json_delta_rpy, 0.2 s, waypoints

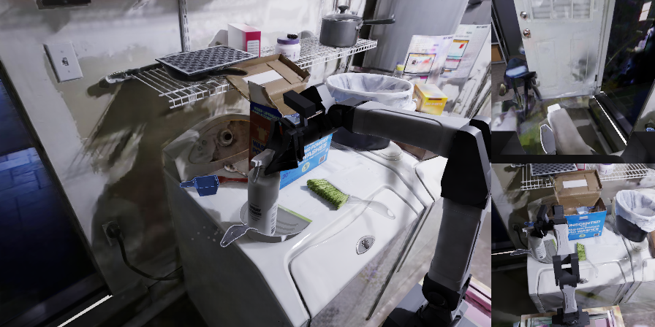R 418 163 223, 23 94 -24, 97 -24 0, 36. Camera 17 535 610, 65 -50 -57, -61 -79 1

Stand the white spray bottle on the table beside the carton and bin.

{"arm": {"position": {"x": 1.0, "y": -3.7, "z": 44.2}, "rotation": {"roll": -0.4, "pitch": 1.6, "yaw": -1.1}, "grip": 0.00}}
